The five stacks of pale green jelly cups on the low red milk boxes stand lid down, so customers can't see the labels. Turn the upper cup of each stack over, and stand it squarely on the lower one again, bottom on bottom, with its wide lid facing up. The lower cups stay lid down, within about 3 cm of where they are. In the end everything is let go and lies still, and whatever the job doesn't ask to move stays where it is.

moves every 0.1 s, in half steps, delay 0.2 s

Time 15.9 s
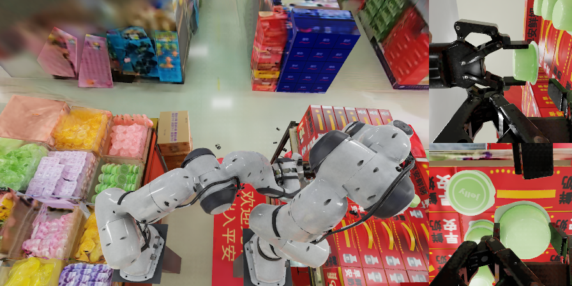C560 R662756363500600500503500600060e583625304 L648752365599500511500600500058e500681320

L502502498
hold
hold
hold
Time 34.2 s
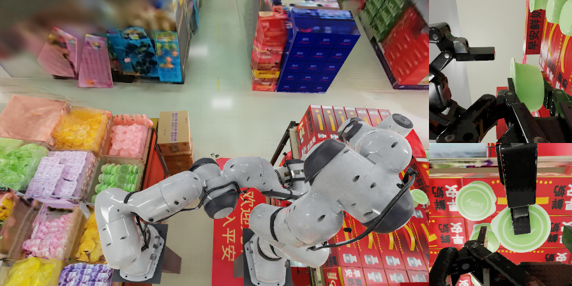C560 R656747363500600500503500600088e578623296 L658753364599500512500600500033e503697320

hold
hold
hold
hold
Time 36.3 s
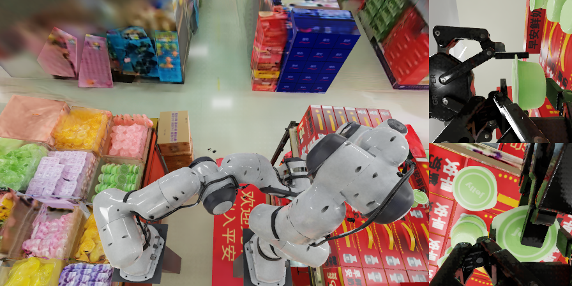C560 R660754363501600500468500595068e582625302 L657753364599500511500600500059e500695324

R607498484500502502490 L458500499e469452542
R620500478500504502490 L464500500
R625502469500512502490 L477502497
R623506468500518502490 L491502489
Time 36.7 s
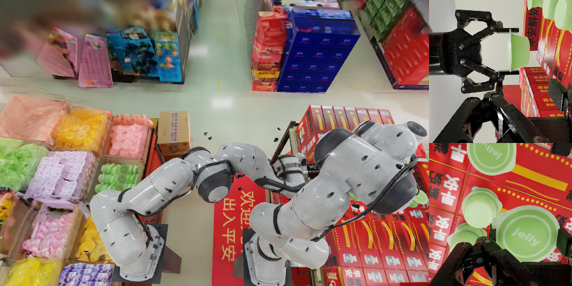C560 R677754360500600500470500595068e589629307 L650752365599501512499600500059e497688329

R619508464500520500490 L496502496
R618512460500520500490 L496502500
R614526457500524502490 L496502498
R610536455502526502490 Le493504513
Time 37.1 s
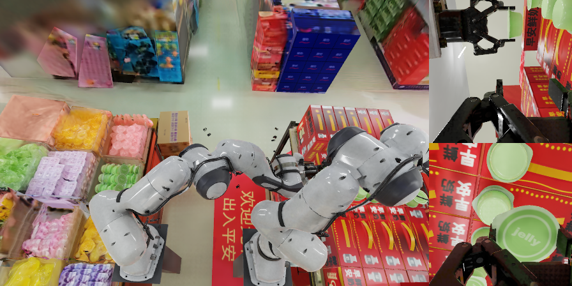C560 R705756351501600499485501599068e603639315 L649752364599501512499600500059e495685330

R585548468502524500490 Le492506515
R556552479500520500490
R524544497500510500490
R516536500 L503502494
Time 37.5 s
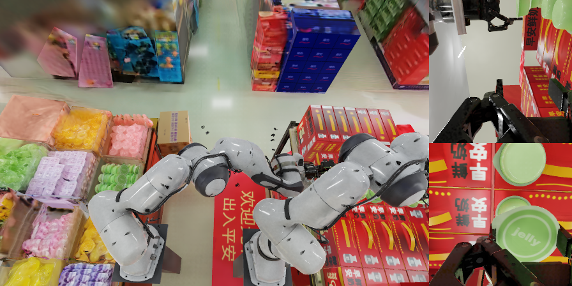C560 R722766343500600499502501600068e615650318 L648752365599501512499600500059e494686332

R506518501
R504504502 L498500504
R502496504 L500500500
R500496504
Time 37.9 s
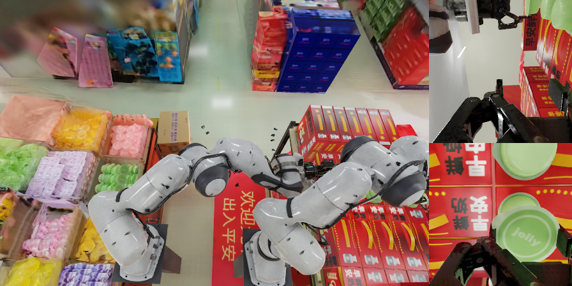C560 R724771342500600499503501600068e619654319 L648753364599501512499600500059e494686332

hold
hold
hold
hold
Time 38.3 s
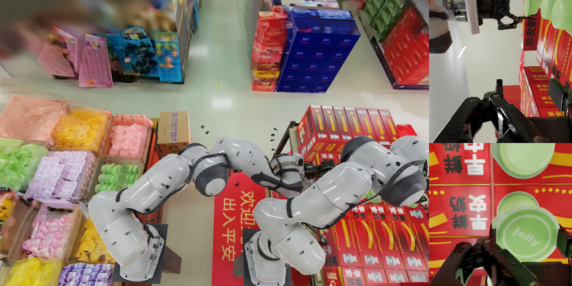C560 R724771343500600500503500600068e619654319 L648753364599501512499600500059e494686332

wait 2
R500512498
R502524498
R504530498
R506526499
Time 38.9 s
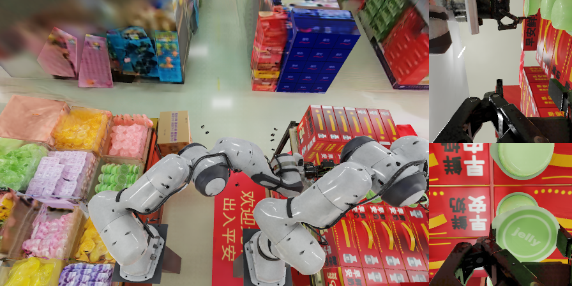C560 R724772343500600500503500600068e619654319 L648753364599501512499600500059e494686332

R504512502
R504506502
R502504502500500500518
R502504500500500500518
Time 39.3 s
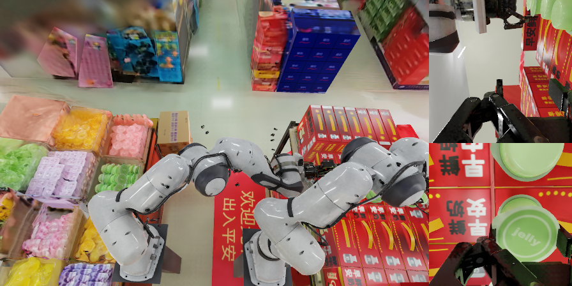C560 R724776342500600500503500600068e620656319 L648753364599501512499600500059e494686332

R504502500500500500518
R504502500500500500510
R500482500
R496460500
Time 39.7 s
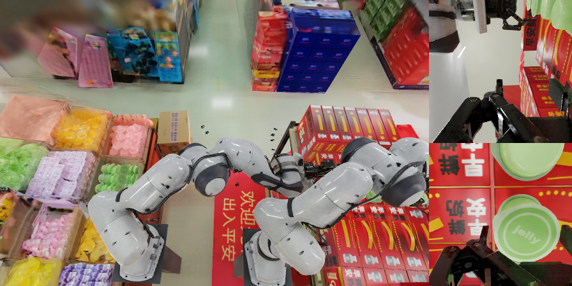C560 R724776342500600500503500600086e620655319 L648753364599501512499600500059e494686332

R466422500500492500492
R437402497498484500492
R397430498498470500495
R379468496498458500500
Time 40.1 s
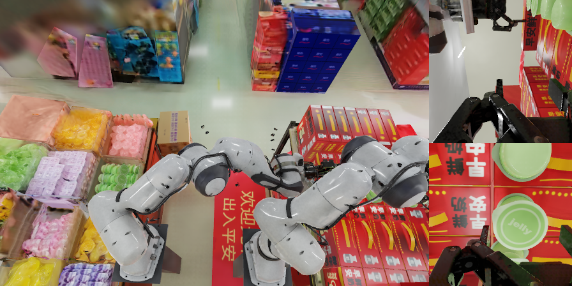C560 R719763343500600501497499600078e614648316 L648753364599501512499600500059e494686332

R397510494500462498500
R427516494500470496500
R469508493500484498500
R492502497
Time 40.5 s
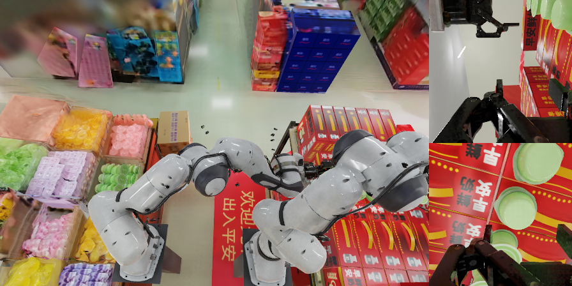C560 R698760343499600500470500596078e602636310 L648753364599501512499600500059e494686332

R504498500
hold
hold
hold
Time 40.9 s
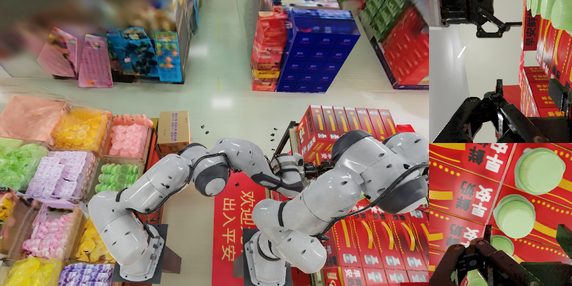C560 R697760343500600500469500595078e601635310 L648753364599501512499600500059e494686332

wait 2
R510518503
R521536504
R523562505
R515572504
R504558504
R502540504
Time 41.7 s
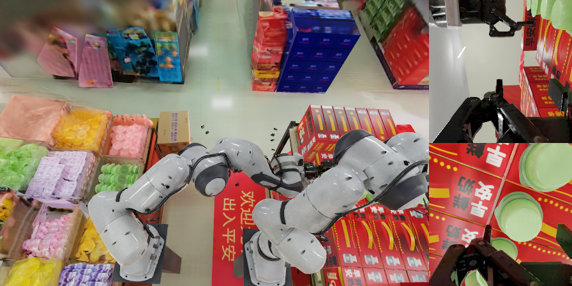C560 R700769343499600499469500595078e605639313 L648753364599501512499600500059e494686332

R500520504
R500514502
R502508502500500500462
R502504502500500500462
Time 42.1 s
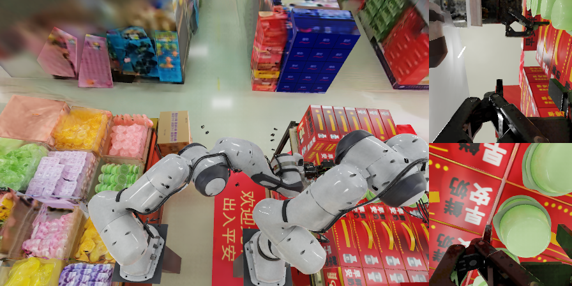C560 R701777343500600500469500595078e609643315 L648753364599501512499600500059e494686332

R500500502500500500465
R498500500500500500475
R498484500500500500479
R498468500500500500479
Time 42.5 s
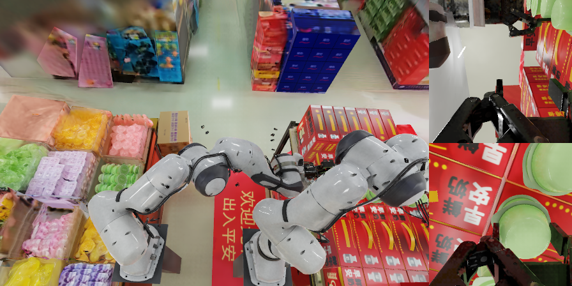C560 R701778343500600500468500595061e609643315 L648753364599501512499600500059e494686332

R495436507500500500479
R491416511
R462414539500514500490
R436422558500526500490
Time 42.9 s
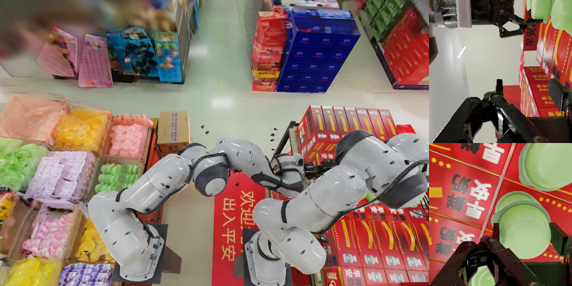C560 R701767345500600500468500595061e604639313 L648753364599501512499600500059e494686332

R403454568498528498490
R392478559498528498490
R382498542498526498490
R381498536500524498490
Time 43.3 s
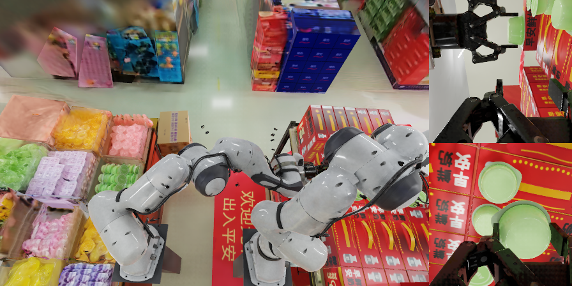C560 R686756357499600500485500599061e594632310 L648753364599501512499600500059e494686332

R402496519500520498490
R426496508500514498490
R470500499500508498490
R492500501
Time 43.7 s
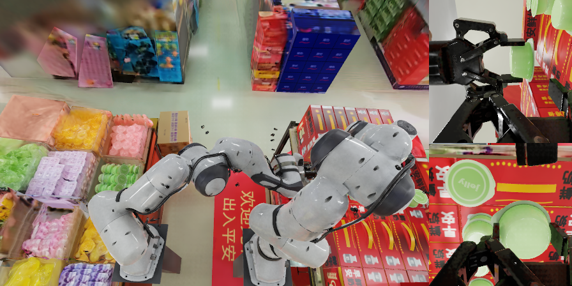C560 R663755363500600500502500600061e584626304 L648753364599501512499600500059e494686332

hold
hold
hold
hold
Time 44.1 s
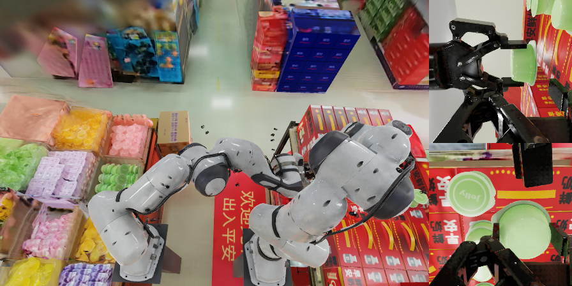C560 R662755363500600500504500600061e582625303 L648753364599501512499600500059e495687331

R490496501 L516500500
R480494504 L534500498
R474494503 L544502497
R476496499 L540502497
R484500498 L529500503
R486500500 L521500504
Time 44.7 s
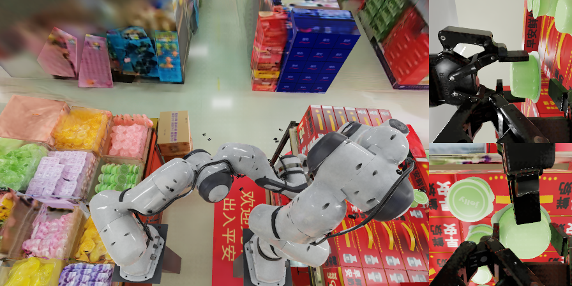C560 R659755364500600500503500600061e581625302 L654753363599501512499600500059e498693328

R490498501 L512500501500500500460
R494498499 L506500501500500500460
L502498502500500500460
L500498502500500500469
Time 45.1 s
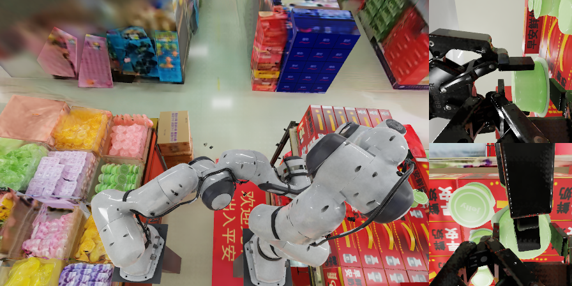C560 R656755364500600500503500600061e580624301 L658753363599501512499600500046e500699325

R498500500500500500527 L500500498500502500479
R498500500500500500527 L502500498500502498482
R498490500500500500527 L502498498500500498482
R498482500500500500518 L500498500500500500482
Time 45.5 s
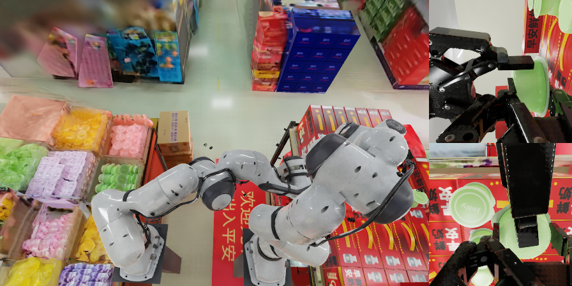C560 R656755364500600500503500600070e580624300 L658753364599501512499600500033e500699325

R498470498500500500509 L500498502480500498490
R500466498 L500498502461500494490
R500472500 L500500500424500491490
R500480500 L500502500394500488490
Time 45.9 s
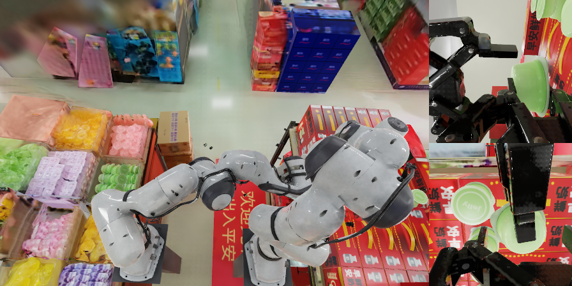C560 R656751364501600500503500600088e579623298 L658752364599500512501599489033e500699325

R500494500 L500500502386502487490
L500498502386500485490
L500502498384500485490
L500500498386502485490
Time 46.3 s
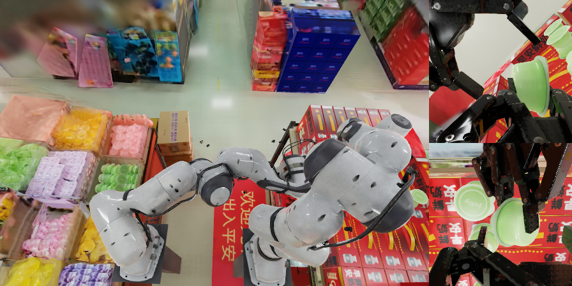C560 R656747364501600500503500600088e578623296 L658753364599500512510556418033e499702327

L500498500386502487490
L502498500382500485490
L502498500380500486490
L502498500380500486490
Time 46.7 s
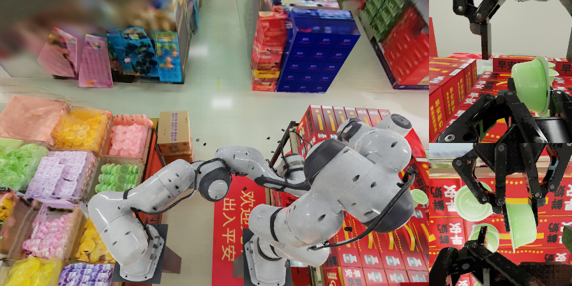C560 R656747364500600500503500600088e578623296 L658753364599501512512475404033e498705329

L500500502375502484490
L500498500373500484490
L500498500377500484490
L500498500386500485490
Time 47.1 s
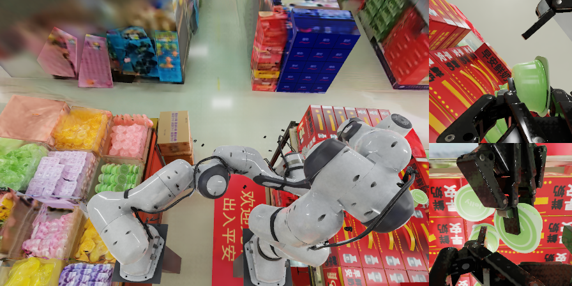C560 R656747364500600500503500600088e578623296 L658753364599501512506412452033e497707330

L500496502433502492490
L502498500479502496490e502492498
L502496500
L504494496
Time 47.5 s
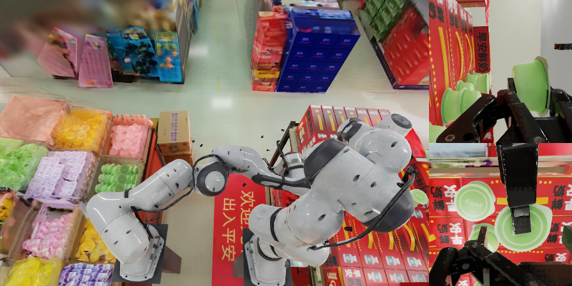C560 R656747364500600500503500600088e578623296 L658753364599501511501400500033e497708330

hold
hold
hold
hold
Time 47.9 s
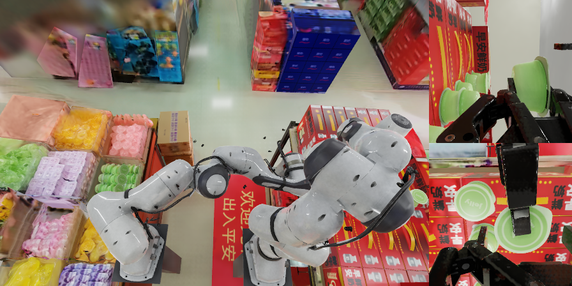C560 R656747364500600500503500600088e578623296 L658753364599500512500400500033e498707330

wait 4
R504512500
R508526499
R508534501
R502532502
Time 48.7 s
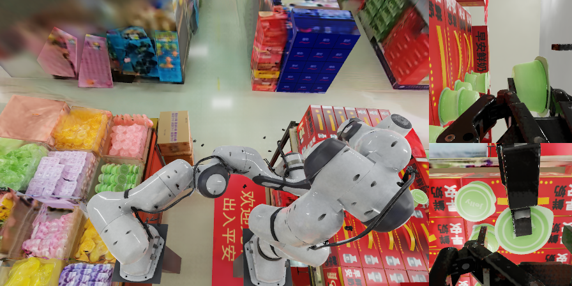C560 R657749363500600499503501600088e578623297 L658753364599500512500400500033e497707330

R498518502502500500462
R498510500502500500462
R500504500500500500465
R500504500500500500475
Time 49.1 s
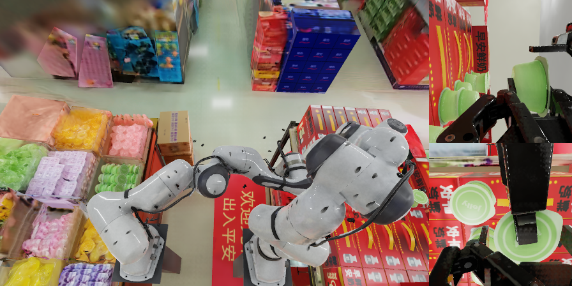C560 R657754364500600500504500600075e580624300 L658753364599500512500400500033e497707330

R500502500500500500483 L498500500e502488498
R500502500500500500483 Le504486498
R502502500500500500483 L500500500500500500526
L502498500500500500526
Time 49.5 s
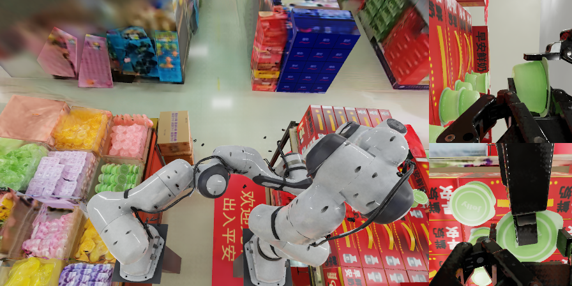C560 R657754364500600499503501600067e580624300 L658753364599500512500400500033e497707330

R516500500 L494498501500500500526
R526500499 L484504502500500502517
R553498492 L466504504500500502508
R569500486 L454502505
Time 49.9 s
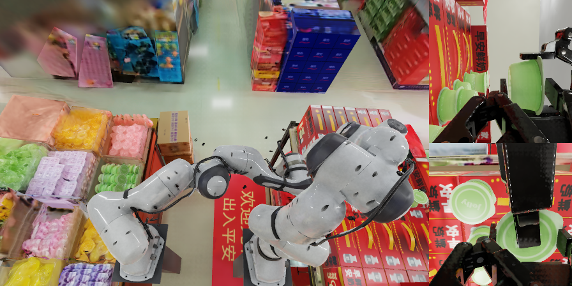C560 R660754363501600499503501600067e582625302 L657753363599500511500400500059e496704332

R589500472 L454504503
R597502465 L462506502
R599508454 L478506499
R595514451 L486506500
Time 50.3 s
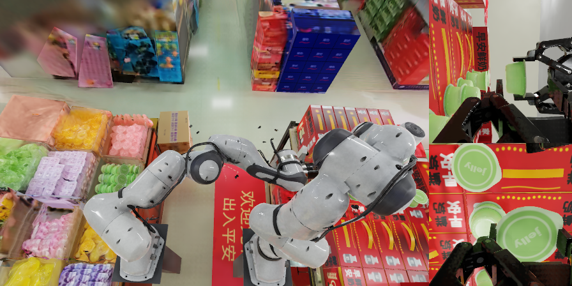C560 R677755358501600499504501600067e588628307 L650752364599500511500400500059e490699340

R587530450 L492506503
R583540448 L494508505
R556552463 L494508505
R536554480 L494510505
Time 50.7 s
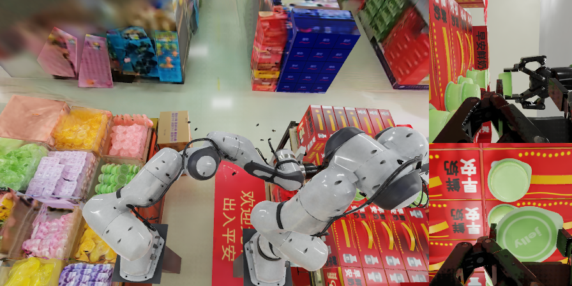C560 R694759348500600499504501600067e597634311 L649751364599500511500400500059e488697342

R510544499 L494510505
R506534501 L496506502
R502514502
hold
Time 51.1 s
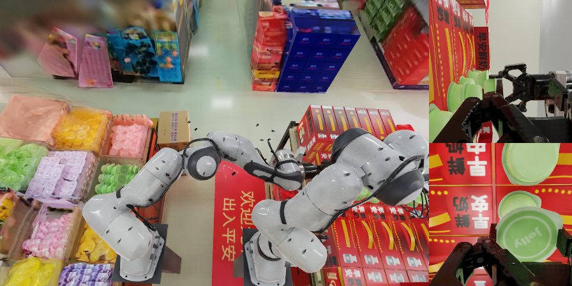C560 R701770343500600499503501600067e605640315 L648752364599500511500400500059e488697342

R498496502
R496498502
hold
hold
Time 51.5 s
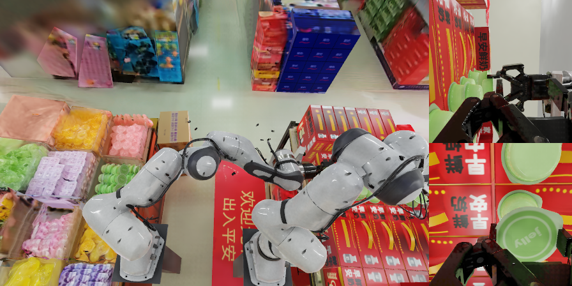C560 R701771343500600499503501600067e606640316 L648753364599501511501400500059e488697342

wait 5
R500512502
R498524502
R500528502
R504524502
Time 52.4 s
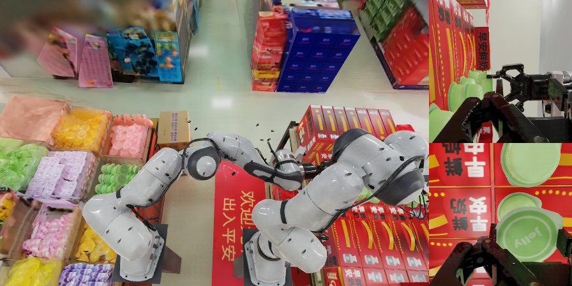C560 R700773343500600499503501600067e606641316 L648753364599501511501400500059e488697342

R504512502
R504508500
R502506500500500500519
R502504502500500500519
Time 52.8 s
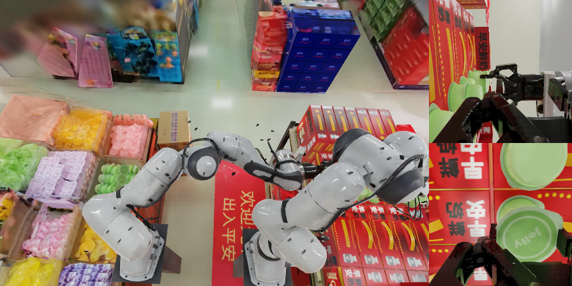C560 R700776343500600499503501600067e607642317 L648753364599501511501400500059e488697342

R504502502500500500519
R504502500500500500510
R500482500
R498464500
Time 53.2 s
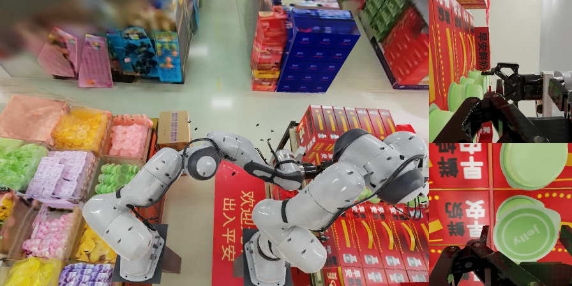C560 R700776344500600500503500600086e607642316 L648753364599501511501400500059e488697342

R472424505500506500500
R450404504498514500500
R411428510498530500492
R390464511498544500492
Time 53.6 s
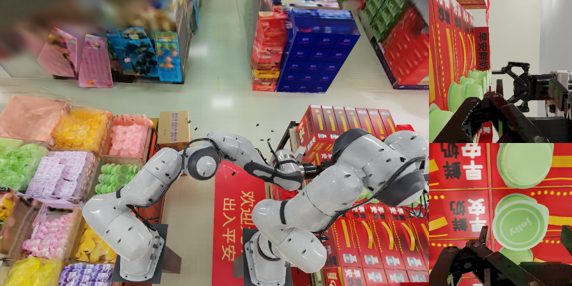C560 R696763345500600501508499600086e601636312 L648753364599501511501400500059e488697342

R404506507498538498495
R432512508498530496500
R474508499498518498500
R496504498
